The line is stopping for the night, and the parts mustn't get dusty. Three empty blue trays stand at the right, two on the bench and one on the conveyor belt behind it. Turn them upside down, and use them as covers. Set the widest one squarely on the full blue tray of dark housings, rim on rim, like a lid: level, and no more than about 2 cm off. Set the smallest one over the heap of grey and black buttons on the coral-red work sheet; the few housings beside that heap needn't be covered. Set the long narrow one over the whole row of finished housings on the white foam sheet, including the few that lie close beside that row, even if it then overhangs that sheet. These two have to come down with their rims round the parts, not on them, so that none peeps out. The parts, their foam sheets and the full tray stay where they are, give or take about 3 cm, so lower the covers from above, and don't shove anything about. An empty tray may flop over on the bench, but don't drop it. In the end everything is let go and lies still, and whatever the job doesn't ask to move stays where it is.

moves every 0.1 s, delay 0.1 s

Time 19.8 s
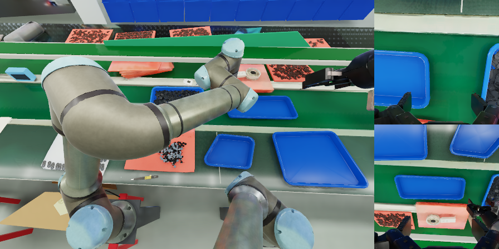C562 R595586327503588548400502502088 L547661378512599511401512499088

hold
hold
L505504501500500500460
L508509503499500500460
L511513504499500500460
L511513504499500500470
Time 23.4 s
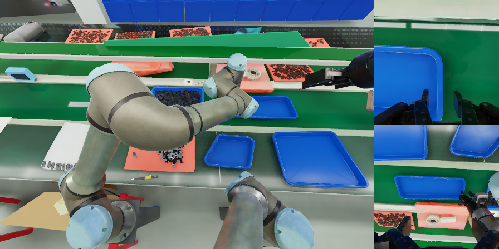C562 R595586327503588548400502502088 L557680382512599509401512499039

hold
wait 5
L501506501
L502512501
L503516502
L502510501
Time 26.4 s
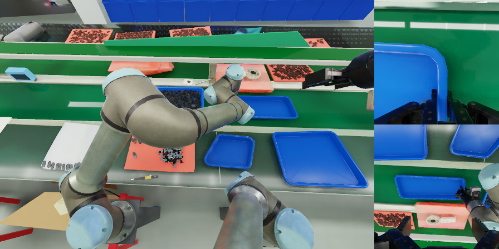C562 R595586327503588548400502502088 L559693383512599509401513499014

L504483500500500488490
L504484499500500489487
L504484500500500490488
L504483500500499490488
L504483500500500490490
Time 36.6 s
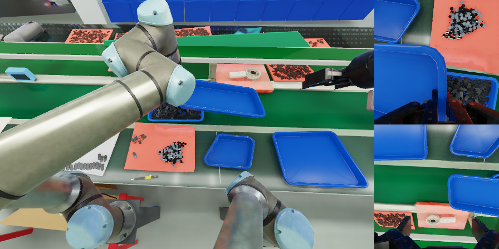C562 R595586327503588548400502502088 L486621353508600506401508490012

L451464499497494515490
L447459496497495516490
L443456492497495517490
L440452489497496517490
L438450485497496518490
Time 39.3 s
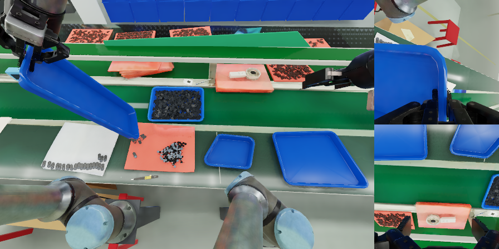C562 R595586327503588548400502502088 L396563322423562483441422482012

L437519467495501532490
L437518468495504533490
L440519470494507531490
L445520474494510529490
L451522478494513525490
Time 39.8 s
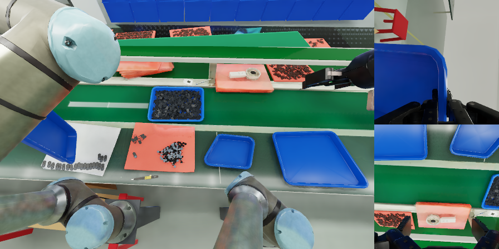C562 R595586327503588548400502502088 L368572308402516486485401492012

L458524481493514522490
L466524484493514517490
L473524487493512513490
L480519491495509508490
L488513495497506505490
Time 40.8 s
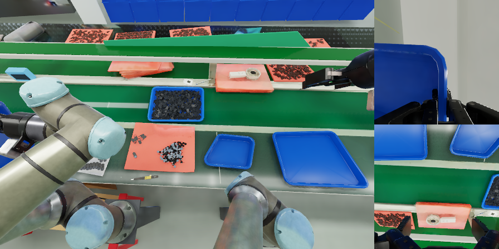C562 R595586327503588548400502502088 L351584300401488508512401503012

R499502501
R497506503499501502500
R493513506497502503500
R488521509495504505500
R483529511494504506500
R478535512493506507500
R473541513492506508500
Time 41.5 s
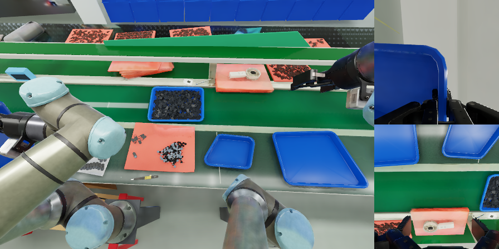C562 R589595331498591541400495507088 L351584300401488508512401503012

R467546513490508507500
R462551511489508507500
R457554508488509505500
R452557505488509504500
R449558501488510502500
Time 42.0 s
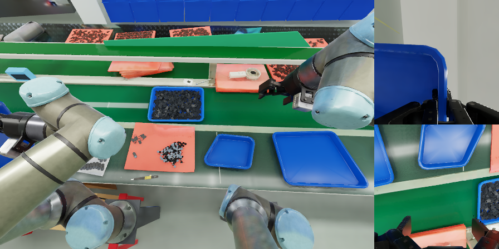C562 R571618336494596526403488522088 L351584300401488508512401503012

R447559495488510500500
R447559489489511499500
R447558484490510497500
R449556480491510496500
R452554476492509494500
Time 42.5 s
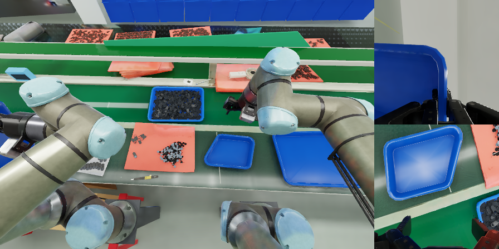C562 R547645331499599510408495539088 L351584300401488508512401503012

R457550473494509494500
R461546471495508493500
R466541470496507493500
R472535472497506493500
R477530474499505494500
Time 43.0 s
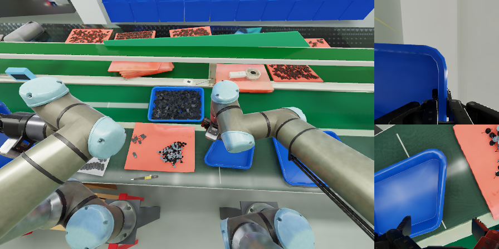C562 R530665319510600502414508550088 L351584300401488508512401503012

R483524479500504495500
R488518483500503496500
R493511490
R497505495
R499501499
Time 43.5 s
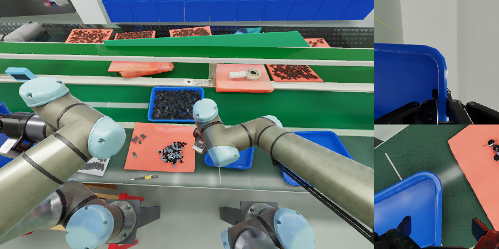C562 R525672312515599501416512554088 L351584300401488508512401503012

hold
hold
hold
R501506500500500500460
R502512500500500500460
R503517499500500500460
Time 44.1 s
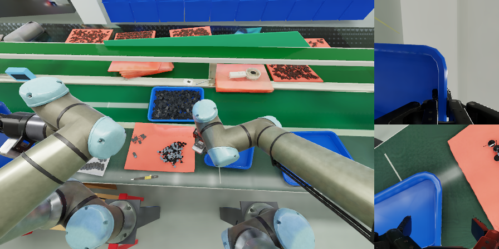C562 R525674312515599501416512554071 L351584300401488508512401503012

R502512499500500500467
R502512499500500500483
R502513500500500500491
R503517499
R503512500
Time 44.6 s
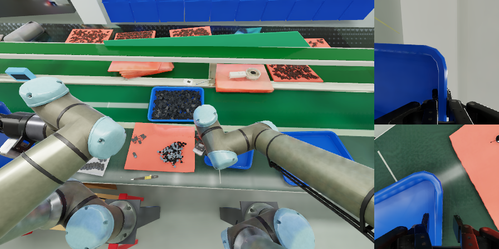C562 R526680312515599501416512554038 L351584300401488508512401503012

R503512499
R503513500
R503517499
R502512500
R501506499
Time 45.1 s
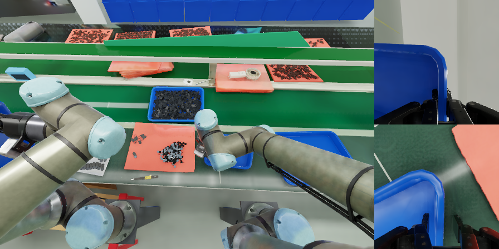C562 R527686312515599501416512554038 L351584300401488508512401503012

hold
R501500499500500500462
R501499500500500500462
R501499500500500500463
R500499500500500500479
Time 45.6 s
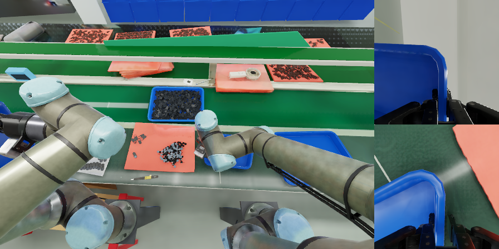C562 R527686312515599501416512554014 L351584300401488508512401503012

R500499500500500500486
R500499500500500500486
R500499500500500500486
hold
R500494500500500502490
R501488500501500504490
R501483500502500506490
R501484499502500506490
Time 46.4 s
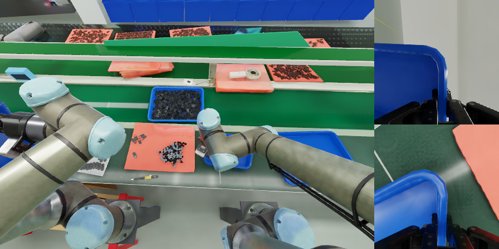C562 R527682312511599502416508554013 L351584300401488508512401503012

R501484499502500506490
R501488499501500504490
R498489499501500504490
R495489499501500504490
R493485500502500505490
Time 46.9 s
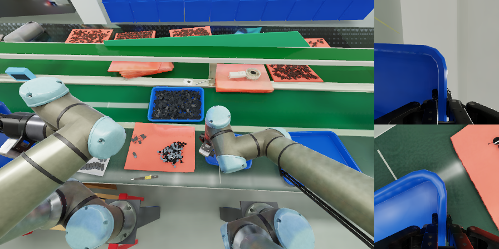C562 R527676311503600504416500554012 L351584300401488508512401503012

R493484500502500505490
R493484500502500505490
R492485500502500505490
R492485500502500505490
R494488500502500504490
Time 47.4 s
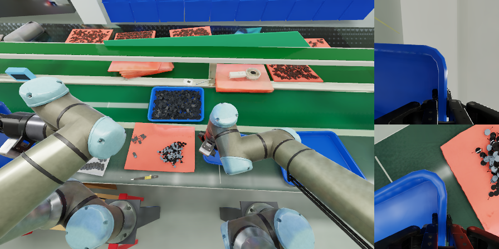C562 R523669311496600508416492554012 L351584300401488508512401503012

R493489501501500504490
R490491500501500503490
R487490500501500504490
R487489500502500504490
R487489500501500504490
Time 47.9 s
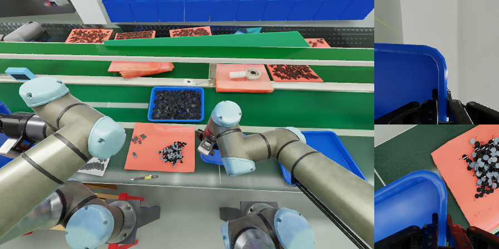C562 R519664312490599510417486554012 L351584300401488508512401503012

R487489500501500503490
R487489499501500503490
R488489500502500504490
R487489499502500504490
R486490500501500504490
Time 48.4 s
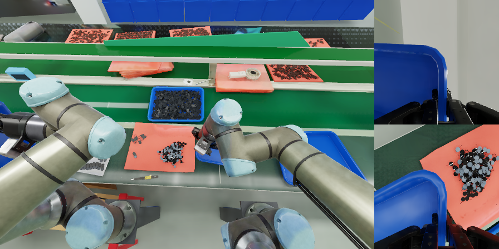C562 R513660311484598512418480553012 L351584300401488508512401503012

R486490500501500504490
R486490500501500504490
R486490499502500504490
R486489500502500504490
R486489500502500504490
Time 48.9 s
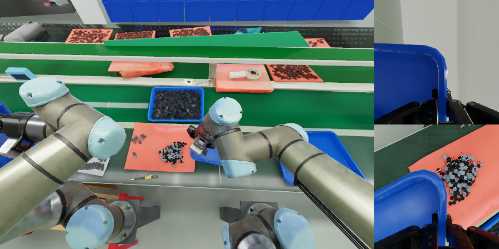C562 R507655311478597514419474553012 L351584300401488508512401503012

R487490500501500503490
R487489500502500504490
R488488499502499505490
R488487499502499507490
R489488498502499506490
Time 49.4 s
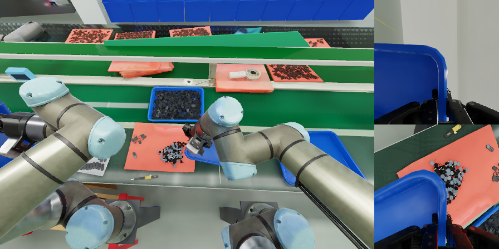C562 R501650311471594516421467551012 L351584300401488508512401503012

R489488498502500506490
R489488498502500506490
R489489498502500506490
R491488496502498506490
R492487494502497506490
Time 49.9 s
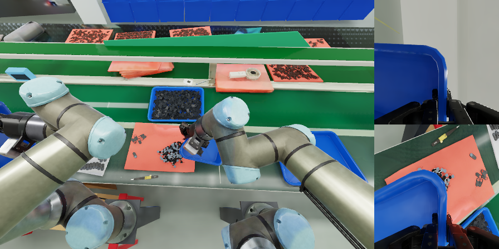C562 R496644310462591519424458550012 L351584300401488508512401503012

R492486493502496507490
R492488494502497508490
R492488494502497508490
R494491495502497505490
R495490494502496505490
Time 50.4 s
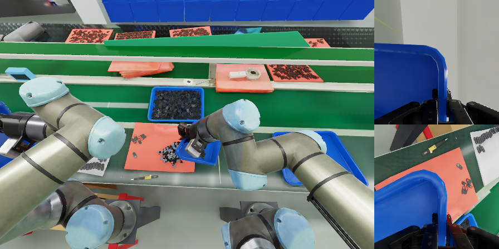C562 R493638308451585520427448544012 L351584300401488508512401503012

R496490492502495506490
R496487490502494509490
R496487490502493509490
R497492493501495506490
R498492493501494506490
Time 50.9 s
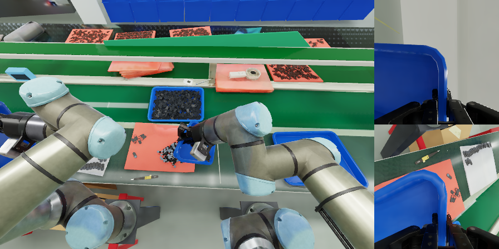C562 R491633304440578518430438536012 L351584300401488508512401503012

R499491491500493507490
R499487489501491509490
R499490491501493507490
R500490491501492508490
R502490490500491509490
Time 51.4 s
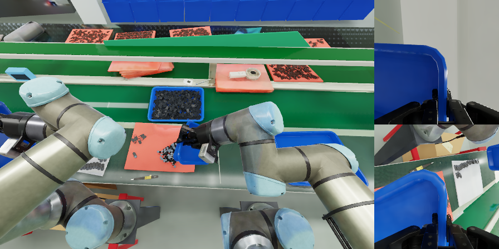C562 R491628300431571511433431528012 L351584300401488508512401503012

R503488490500490511490
R504487491500489511490
R506487492500487512490
R505490494500489510490
R507490495499489511490
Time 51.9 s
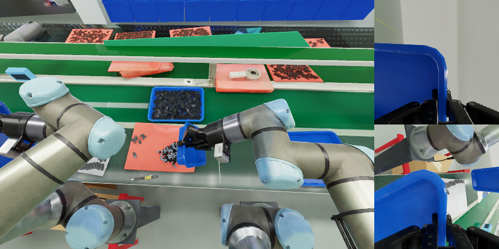C562 R493623296418558497443420516012 L351584300401488508512401503012

R508490495498488512490
R507491497499490510490
R507492498498490510490
R509491498497488512490
R508492500497490510490
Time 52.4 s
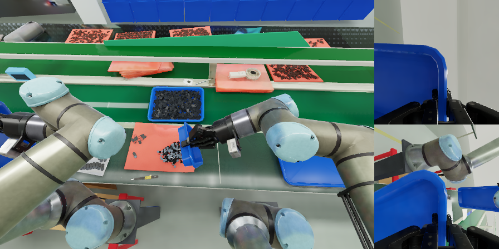C562 R496619294412543481455411511012 L351584300401488508512401503012

R505496499498494506490
R502499499
R503499499499497503490
R503499500499497502490
R503499500499497503490
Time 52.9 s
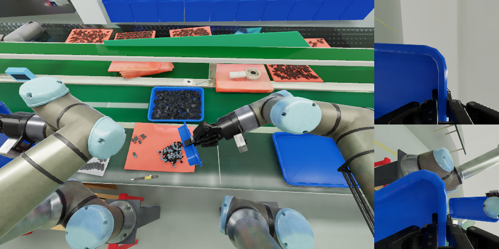C562 R498618294411536473460409510012 L351584300401488508512401503012

R503499499499498502490
R503499499499498502490
R503499499499497502490
R503499500500497502490
R502499500499497502490
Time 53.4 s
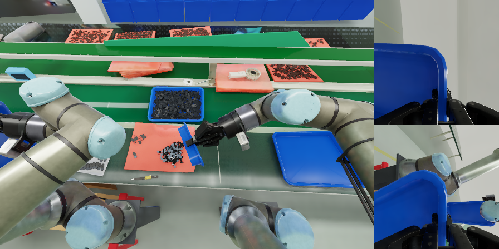C562 R499617294411533469463408509012 L351584300401488508512401503012

R503499500499497502490
R503499499499497502490
R502499499
hold
hold
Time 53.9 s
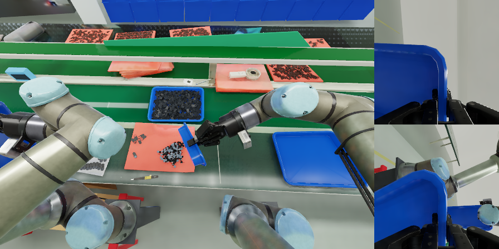C562 R500617294411530466465407509012 L351584300401488508512401503012

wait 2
R500500500499499501490
R498500500498496503490
R495500500496492506490
R492500501494488509490
R489501503491485512490
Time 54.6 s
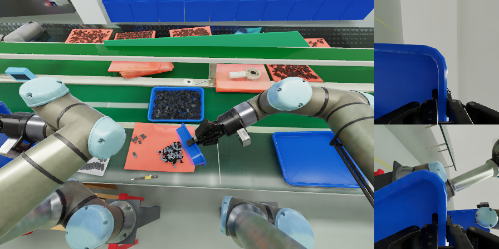C562 R498617294412523458470405510012 L351584300401488508512401503012

R487503505490484515490
R485507506488484516490
R483511508487485517490
R480515509486486517490
R479519510486488517490
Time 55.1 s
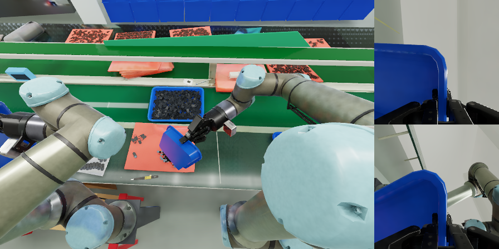C562 R491620297423492436491403524012 L351584300401488508512401503012

R479522509486491515490
R480523508486493513490
R481522506488495511490
R485519505491496508490
R490513503494498505490
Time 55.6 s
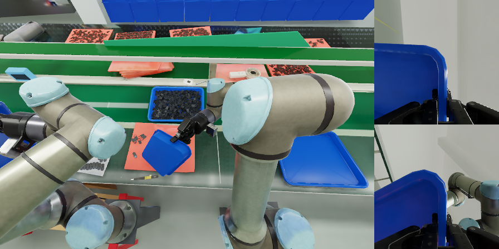C562 R483630301435465433506409542012 L351584300401488508512401503012

R496506501497499502490
hold
hold
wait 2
R500503500501500500490 L495504499
R500507500502500499490 L490507499
